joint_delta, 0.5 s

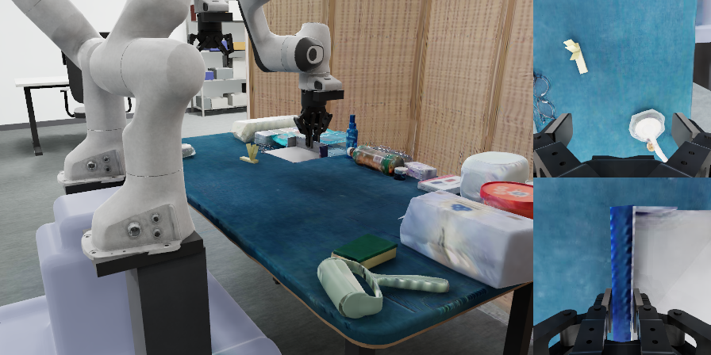R joints 25 22 -3 -121 2 143 62, 533 -29 106, 0 0 -100, -100 -7 0, 16. L joints -1 -40 1 -153 1 113 46, 335 250 319, -1 0 -100, -100 3 1, 85. Camera -219 -1110 411, 46 84 -30, 87 -48 -1

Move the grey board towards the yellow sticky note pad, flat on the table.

R537561507514499547587484
